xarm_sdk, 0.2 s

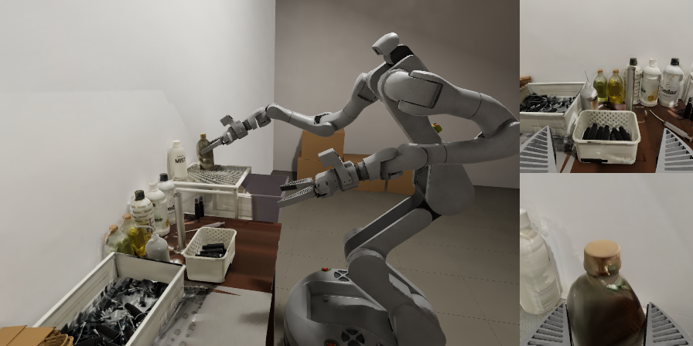R 784 -315 258, 86 16 -49, 18 -98 0, 86. L 342 277 287, 93 3 -36, 2 -100 -2, 119. Camera 283 1220 708, 13 -93 -34, -99 -14 0
right.set_servo_cartesian([783.9, -315.0, 257.7, -179.4, -60.7, 9.9])
right.set_gripper_position(608)
left.set_servo_cartesian([341.5, 277.0, 286.8, -176.2, -68.8, -2.2])
left.set_gripper_position(842)

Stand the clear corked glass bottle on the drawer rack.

right.set_servo_cartesian([782.2, -315.5, 254.8, -179.8, -60.1, 10.2])
right.set_gripper_position(795)
